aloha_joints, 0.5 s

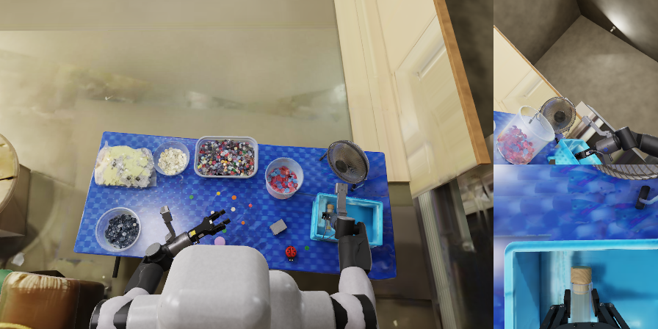R joints -10 23 0 -73 29 42 -4, 337 -385 44, 36 -7 -93, -18 -98 0, 25. L joints 15 19 21 -66 -50 -9 -64, 296 44 229, 50 -86 8, -64 -30 70, 62. Camera 58 -22 1419, 34 -2 -94, -2 -100 1
[0.255, 0.339, 0.367, -1.156, -0.870, -0.151, -1.121, 0.88, -0.179, 0.406, -0.002, -1.269, 0.507, 0.726, -0.076, 0.35]

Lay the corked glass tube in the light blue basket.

[0.255, 0.339, 0.367, -1.157, -0.870, -0.151, -1.121, 0.89, -0.155, 0.400, -0.022, -1.207, 0.496, 0.684, -0.059, 0.00]
